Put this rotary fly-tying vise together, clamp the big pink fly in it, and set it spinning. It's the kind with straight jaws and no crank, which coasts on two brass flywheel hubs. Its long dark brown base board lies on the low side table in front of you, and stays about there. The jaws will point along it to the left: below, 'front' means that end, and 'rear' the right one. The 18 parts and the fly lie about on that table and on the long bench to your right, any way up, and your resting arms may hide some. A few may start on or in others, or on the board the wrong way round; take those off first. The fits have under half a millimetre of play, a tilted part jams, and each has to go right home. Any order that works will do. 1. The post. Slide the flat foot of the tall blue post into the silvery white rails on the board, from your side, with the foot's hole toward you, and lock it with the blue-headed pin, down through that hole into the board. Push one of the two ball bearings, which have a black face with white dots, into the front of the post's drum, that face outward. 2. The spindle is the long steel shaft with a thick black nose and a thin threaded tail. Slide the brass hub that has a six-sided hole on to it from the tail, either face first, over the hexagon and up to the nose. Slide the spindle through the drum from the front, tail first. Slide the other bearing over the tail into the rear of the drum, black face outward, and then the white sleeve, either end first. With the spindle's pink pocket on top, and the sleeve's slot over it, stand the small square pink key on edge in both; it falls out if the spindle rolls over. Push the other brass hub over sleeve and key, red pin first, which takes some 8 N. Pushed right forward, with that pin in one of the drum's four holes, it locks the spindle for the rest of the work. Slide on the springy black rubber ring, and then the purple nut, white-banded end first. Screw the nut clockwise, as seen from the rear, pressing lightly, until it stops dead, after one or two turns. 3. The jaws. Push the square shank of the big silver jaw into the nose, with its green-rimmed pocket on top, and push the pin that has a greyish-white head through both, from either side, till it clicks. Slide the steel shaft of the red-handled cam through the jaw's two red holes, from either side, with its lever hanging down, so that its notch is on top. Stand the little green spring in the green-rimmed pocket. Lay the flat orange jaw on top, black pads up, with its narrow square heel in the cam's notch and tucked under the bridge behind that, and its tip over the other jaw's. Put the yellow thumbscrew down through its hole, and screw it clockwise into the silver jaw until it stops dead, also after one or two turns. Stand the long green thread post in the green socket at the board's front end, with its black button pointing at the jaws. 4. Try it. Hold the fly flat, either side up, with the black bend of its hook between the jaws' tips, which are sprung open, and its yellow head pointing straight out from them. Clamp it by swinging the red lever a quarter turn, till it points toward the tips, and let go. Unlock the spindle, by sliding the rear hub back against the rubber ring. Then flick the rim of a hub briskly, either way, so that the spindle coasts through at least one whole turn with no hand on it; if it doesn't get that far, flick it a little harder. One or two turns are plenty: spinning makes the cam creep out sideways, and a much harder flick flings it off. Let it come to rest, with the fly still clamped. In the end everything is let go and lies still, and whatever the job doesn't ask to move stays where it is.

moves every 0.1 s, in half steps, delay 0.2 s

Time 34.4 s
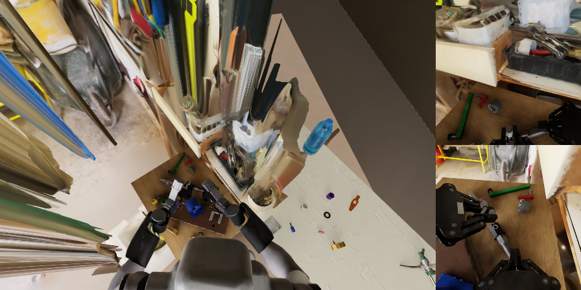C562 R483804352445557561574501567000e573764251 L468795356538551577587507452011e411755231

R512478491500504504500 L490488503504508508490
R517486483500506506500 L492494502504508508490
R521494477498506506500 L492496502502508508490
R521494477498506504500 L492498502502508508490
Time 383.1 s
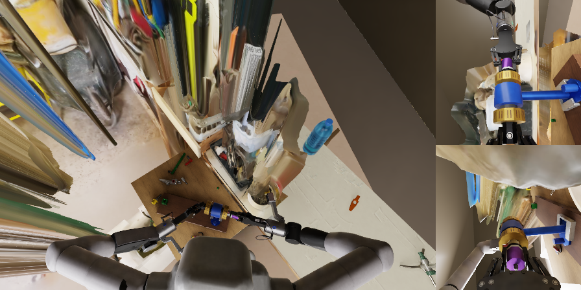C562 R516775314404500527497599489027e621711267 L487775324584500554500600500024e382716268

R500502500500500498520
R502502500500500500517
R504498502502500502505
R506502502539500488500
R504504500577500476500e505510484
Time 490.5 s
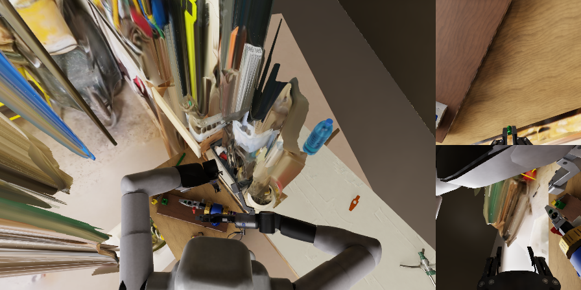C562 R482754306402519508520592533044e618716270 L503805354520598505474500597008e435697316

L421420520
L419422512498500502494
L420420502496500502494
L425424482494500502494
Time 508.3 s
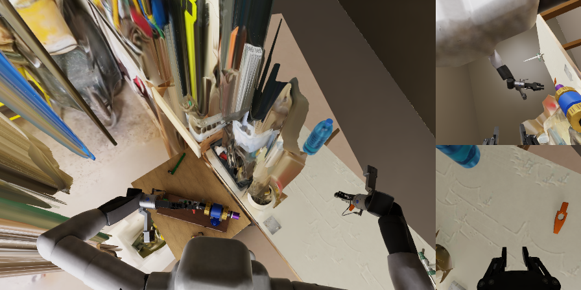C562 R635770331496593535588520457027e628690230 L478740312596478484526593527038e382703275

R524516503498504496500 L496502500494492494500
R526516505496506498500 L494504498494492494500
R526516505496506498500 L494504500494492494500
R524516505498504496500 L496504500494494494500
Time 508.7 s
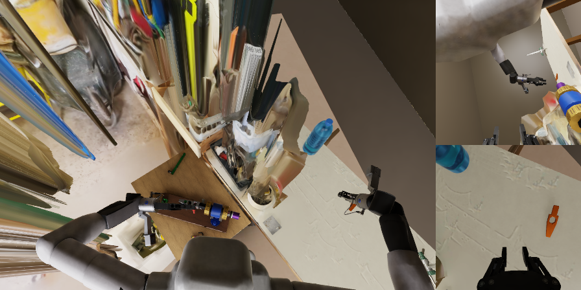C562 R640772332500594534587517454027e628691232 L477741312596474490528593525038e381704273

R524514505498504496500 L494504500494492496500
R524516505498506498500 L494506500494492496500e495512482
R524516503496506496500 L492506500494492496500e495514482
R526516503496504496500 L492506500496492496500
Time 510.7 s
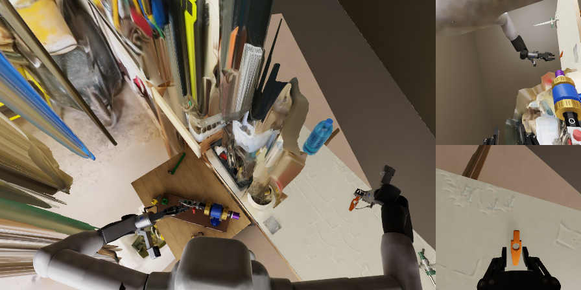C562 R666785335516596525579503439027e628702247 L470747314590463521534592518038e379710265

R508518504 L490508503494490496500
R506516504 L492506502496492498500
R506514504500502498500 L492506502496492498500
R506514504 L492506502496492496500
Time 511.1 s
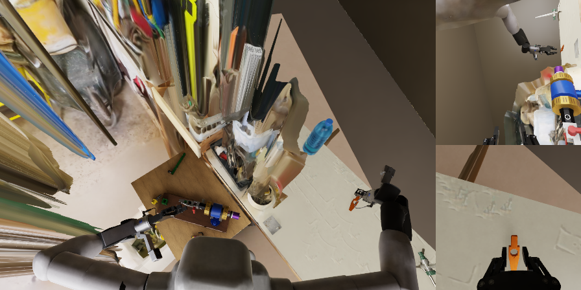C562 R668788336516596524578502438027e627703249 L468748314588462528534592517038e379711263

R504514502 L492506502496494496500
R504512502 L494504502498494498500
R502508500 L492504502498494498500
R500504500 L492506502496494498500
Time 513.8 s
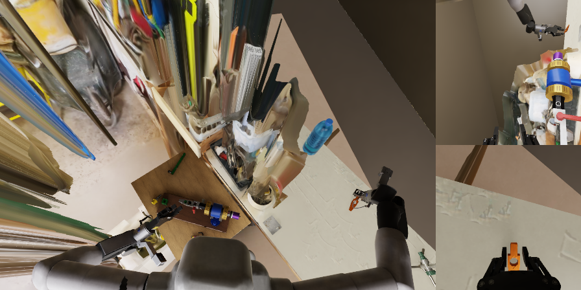C562 R670794338518595524578501437027e626706252 L462753316579460547537592516038e378714256

R500508502
R500508502
R502510502
R502508502
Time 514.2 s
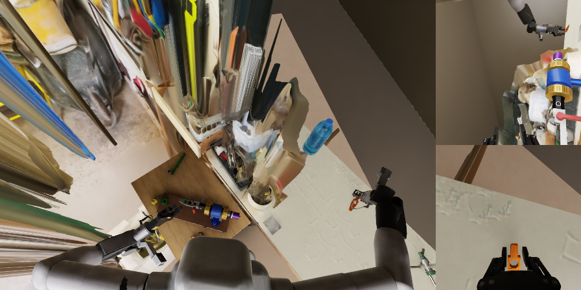C562 R670796338518595524578501438027e626706253 L462753316579460547537592516038e378714256

R502508502
R502508504
R502508502
R500504502
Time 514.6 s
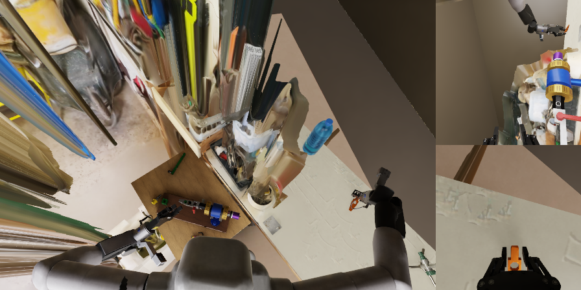C562 R670798338518595524578501438027e626707254 L462753316579460547537592516038e378714256

R502506502
R502506502
R502508502
R502506502
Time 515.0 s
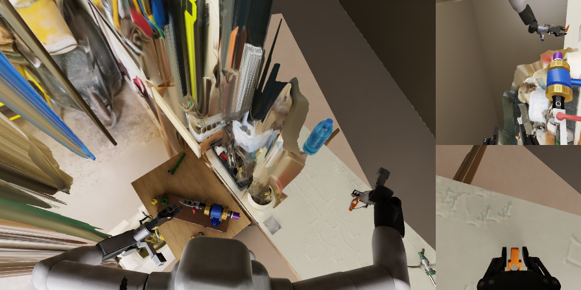C562 R670799338518595524578501438027e626708254 L462753316579460547537592516038e378714256

R500504502
R498502500
hold
hold
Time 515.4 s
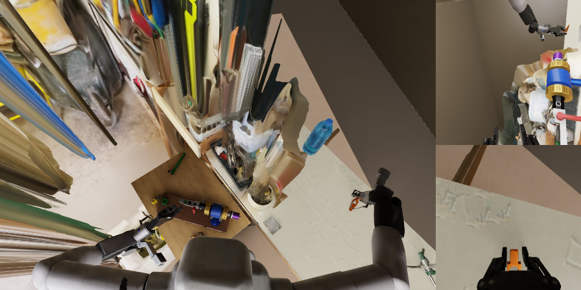C562 R671799339518595525578501437026e625708255 L462753316579460547537592516038e378714256

hold
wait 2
R498496500
R498492500500502500500
R500494500502502500491
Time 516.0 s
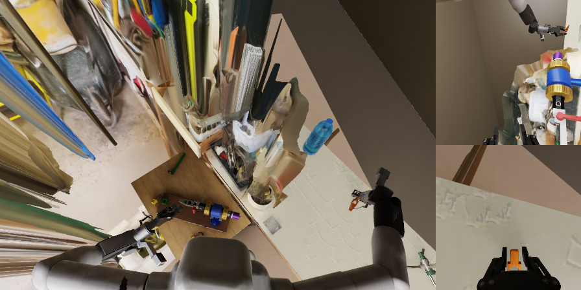C562 R671799339518595525578501437026e626708255 L462753316579460547537592516038e378714256

R504498502502502500491
R506498502500502500492
R506498502
R504496504502500498483
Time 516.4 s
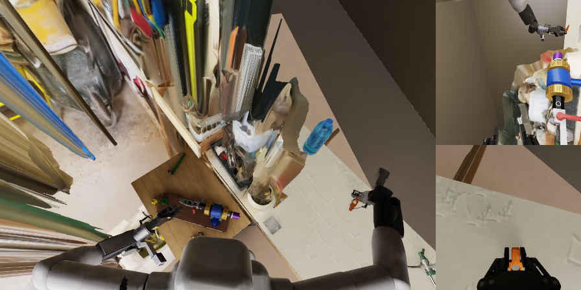C562 R670799338518595524577502437018e626708254 L462753316579460547537592516038e378714256

R502496506502500498485
R502496502502500500488
R506496502500500500488
R506496502500500498488
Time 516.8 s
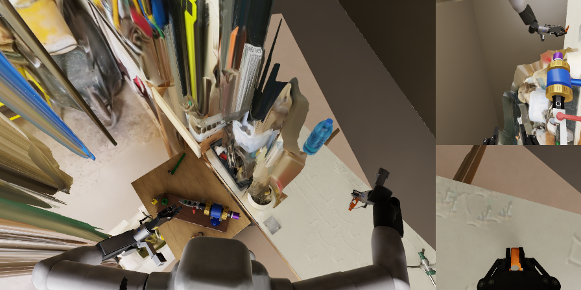C562 R670799339518595525577502437013e626708254 L462753316579460547537592516038e378714256

R504496502
R502496502
R506496500
R506496500
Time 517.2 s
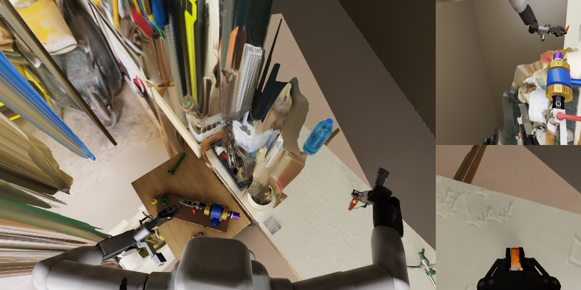C562 R670799339518595524578501437013e626708255 L462753316579460547537592516038e378714256

R506496502
R506496502
R506496502
R504496502
R504496502
R504496502
R504496502
R504496502
R502496502
R502496502
R502496502
R502496502
R502496502
R502496502
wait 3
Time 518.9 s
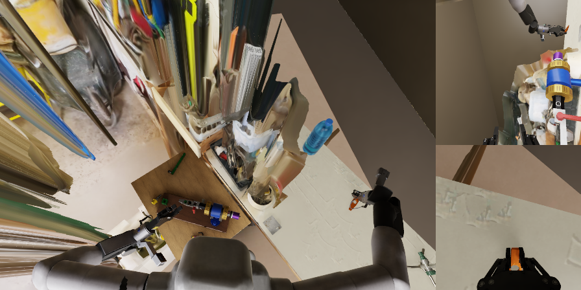C562 R670799339518595525578501437013e626708254 L462753316579460547537592516038e378714256

hold
R500488500
R498476500
R496470502
R496470504
R498470504
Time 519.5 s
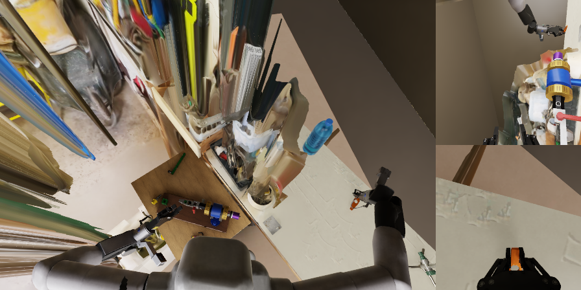C562 R670796338519595524577501437013e626707254 L462753316579460547537592516038e378714256

R498480504
R490482504502498502490
R482482505502496504490
R480478507504496504490
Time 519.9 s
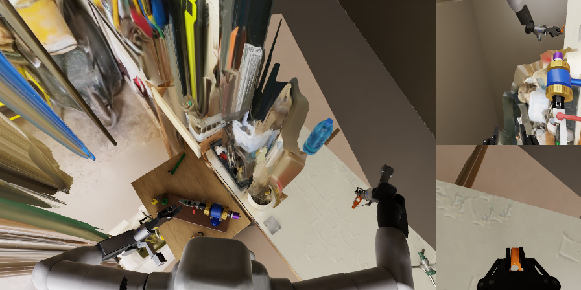C562 R670791339519595525578501437013e626705252 L462753316579460547537592516038e378714256

R480478507502496504490
R480476505502496502490
R480476507502496502490
R480476507502496502490
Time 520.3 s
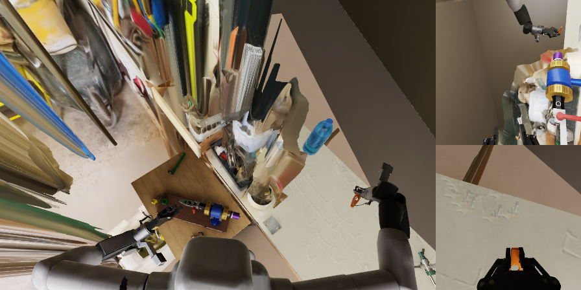C562 R666787340516595526579504439013e627704250 L462753316579460547537592516038e378714256

R484484507
R484486507504496502490
R480484507504494504490
R478480509504496502490
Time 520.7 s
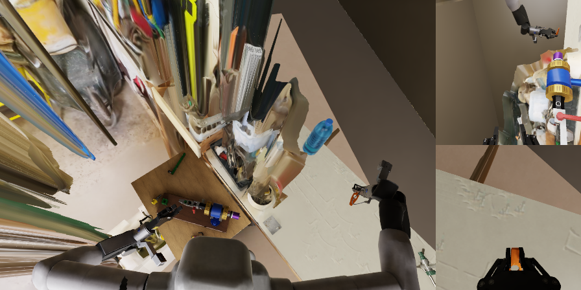C562 R663783341514595528581505441013e627702249 L462753316579460547537592516038e378714256

R479478511504496502490
R479478511504494502490
R478480509502494502490
R476480509502496504490
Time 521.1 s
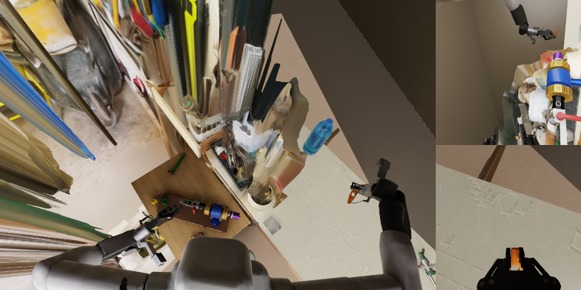C562 R659779342512594531583508444013e628701247 L462753316579460547537592516038e378714256

R478482509504496504490
R480482509504496502490
R480480509504496502490
R479478511504494502490
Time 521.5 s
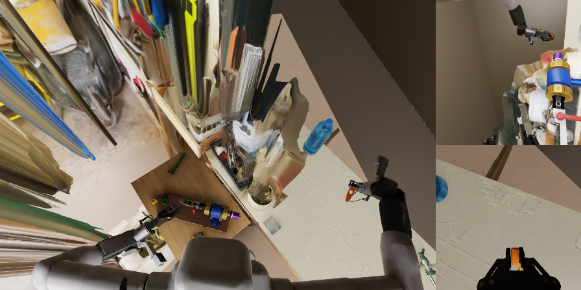C562 R655776344509594533584510447013e628700246 L462753316579460547537592516038e378714256

R478480509504494500490
R476480509504496502490
R476480509504496502490
R479478511504494502490
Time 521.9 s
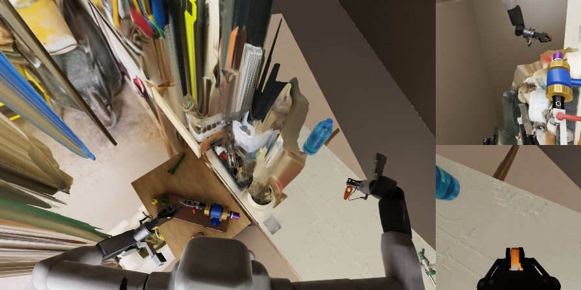C562 R650772346507593535586512450013e628699245 L462753316579460547537592516038e378714256

R480482509504496502490
R480482509504496502490
R478480509504496500490
R476478509504494500490
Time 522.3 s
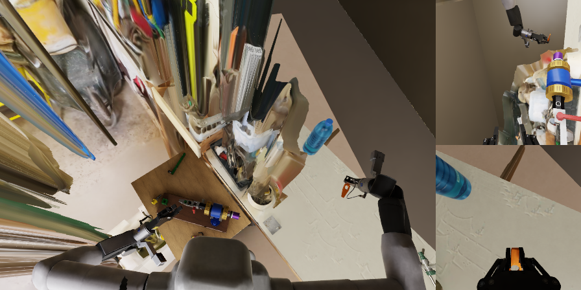C562 R647768347505592538587514453013e628699244 L462753316579460547537592516038e378714256

R476480509504494502490
R478480509504494502490
R476480509506496502490
R476480509506496502490
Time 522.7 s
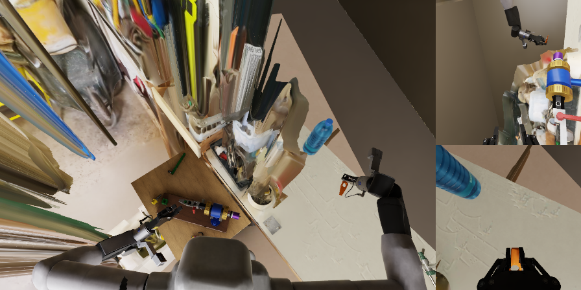C562 R642764349504591540589515457013e628698243 L462753316579460547537592516038e378714256

R480482507504496500490
R480482507504496500490
R476480507504494502490
R476480507504494502490
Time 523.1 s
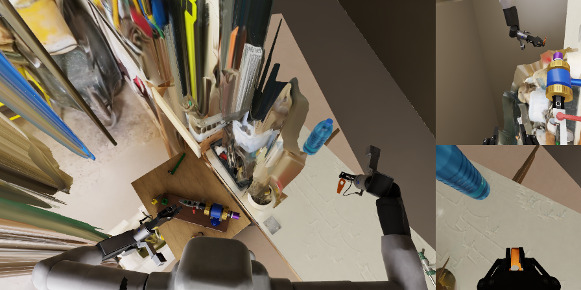C562 R638760351502590543590517460013e628697242 L462753316579460547537592516038e378714256

R476480509504494502490
R476480507504494502490
R476480507504496500490
R476480507504496500490
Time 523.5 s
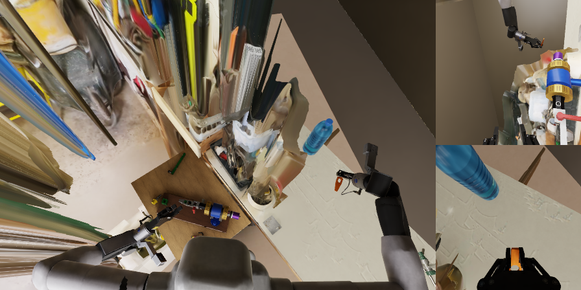C562 R634756352500589546591519464013e628697242 L462753316579460547537592516038e378714256

R476482507504494502490
R478482507504494502490
R476482505504496500490
R474480505504496500490
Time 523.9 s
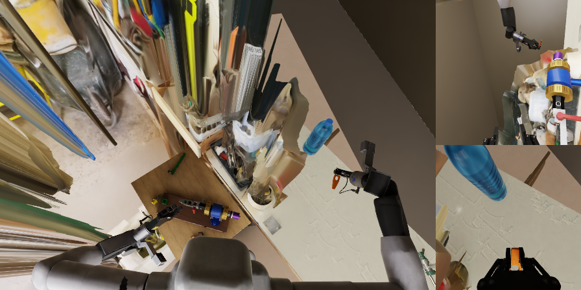C562 R630753353498588548592520468013e628696241 L462753316579460547537592516038e378714256

R474480505506494502490
R476480507506494502490
R478482505504496500490
R474482505504494500490
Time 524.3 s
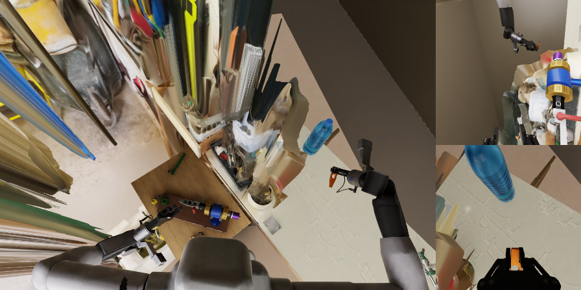C562 R625749354496586551593521472013e628696241 L462753316579460547537592516038e378714256

R476482507504494502490
R478484505504496502490
R474484505504496500490
R472482503504494500490
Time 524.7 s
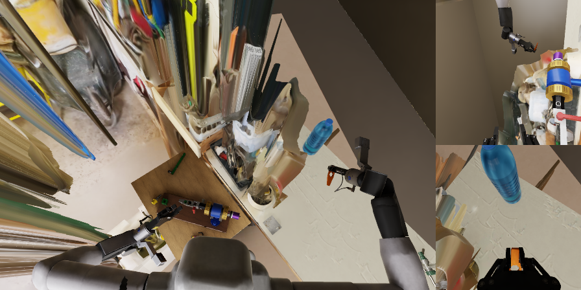C562 R621746355494585553594522475013e628696241 L462753316579460547537592516038e378714256

R472480503504494502490
R472482503504494502490
R474484503504494500490
R474482503506494500490
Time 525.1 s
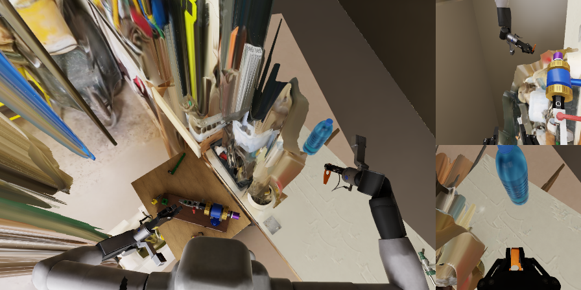C562 R616742356492583555595523479013e628696240 L462753316579460547537592516038e378714256

R476484505504496502490
R476484503504496502490
R472484503504494502490
R470484502504494502490
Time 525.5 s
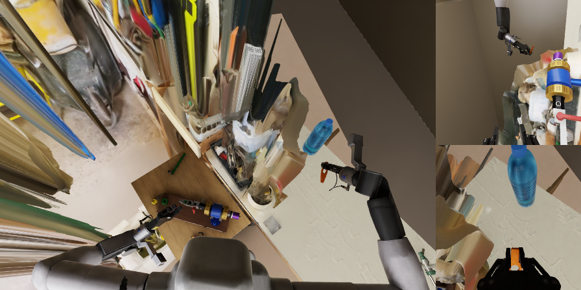C562 R611739356490582557596523483013e629696240 L462753316579460547537592516038e378714256

R472484501504494502490
R472484501504494500490
R472484503504494500490
R470484504506494502490
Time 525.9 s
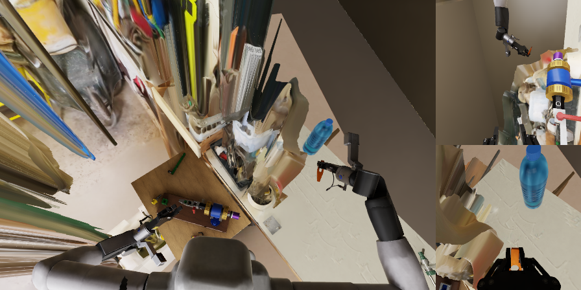C562 R606736357487580558596524487013e629695240 L462753316579460547537592516038e378714256

R472486503504496502490
R474488499504496502490
R470486502504494502490
R470488500504494502490
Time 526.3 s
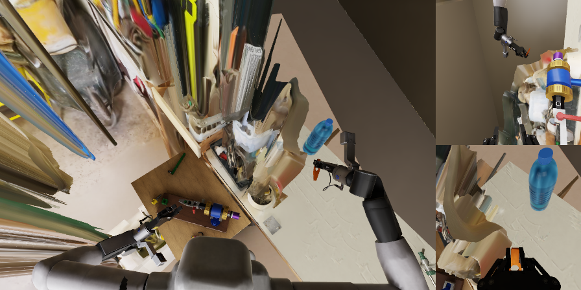C562 R601733357485578560596525491013e629695240 L462753316579460547537592516038e378714256

R470486500504494502490
R468486500504494502490
R470486502504494502490
R470486502504494502490
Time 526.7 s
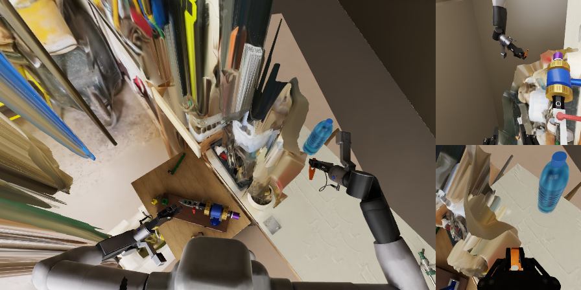C562 R596731357482577562596526496014e629695240 L462753316579460547537592516038e378714256

R470488500504494502490
R470488500504494502490
R470490500504494502490
R468488500504494504490
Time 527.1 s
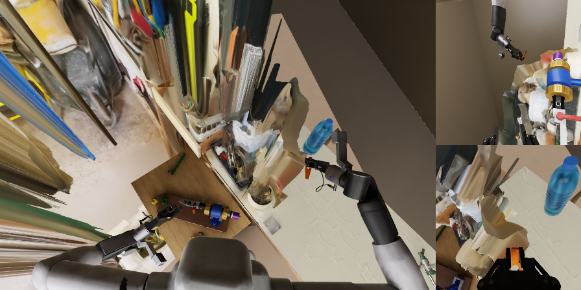C562 R591728357480575563596526500014e628695241 L462753316579460547537592516038e378714256

R466490498502494504490
R466490498502494502490
R466488498504494502490
R466488498504494504490
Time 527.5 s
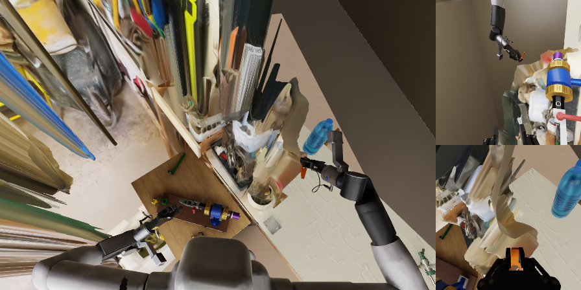C562 R585726356476573564596528504014e628695241 L462753316579460547537592516038e378714256

R470490498504494504490
R470492498502494502490
R470492498502494502490
R466492498504494504490
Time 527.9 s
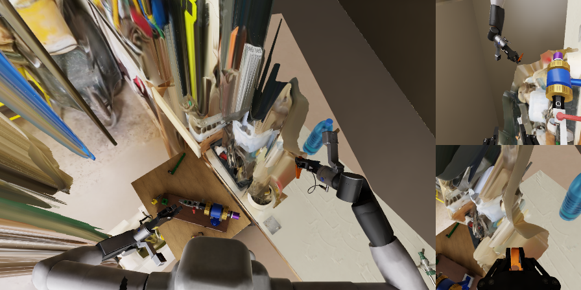C562 R579724356473571565595529508014e628696241 L462753316579460547537592516038e378714256

R466492498504494504490
R468494496502494504490
R468494496502494504490
R466492496502494504490
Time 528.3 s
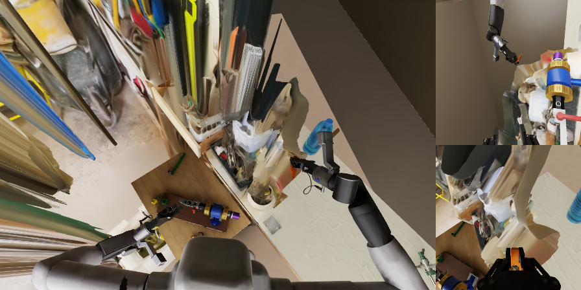C562 R574723355469569565595530512014e628696242 L462753316579460547537592516038e378714256

R468492496502494504490
R470494496502494504490
R468496496502494506490
R466496496502494506490
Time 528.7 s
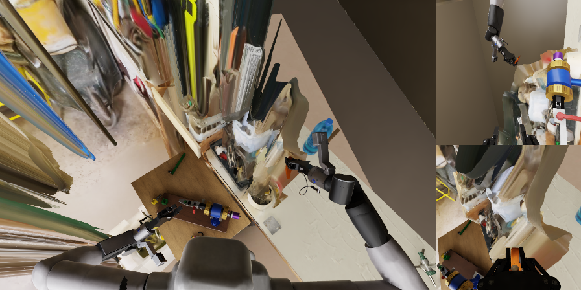C562 R568721354466568565593532516014e628696243 L462753316579460547537592516038e378714256

R466498494502494506490
R464498494500494506490
R466500494500494504490
R466498494502494504490e500492506
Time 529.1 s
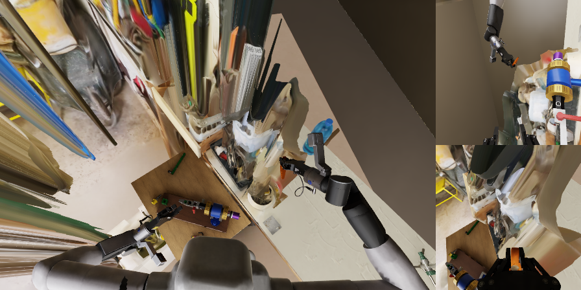C562 R562720353461565565591535520014e628696243 L462753316579460547537592516038e378714256

R470498496502494504490e500490502
R472494495502494506490
R472492495502496506490
R470500494500496506490
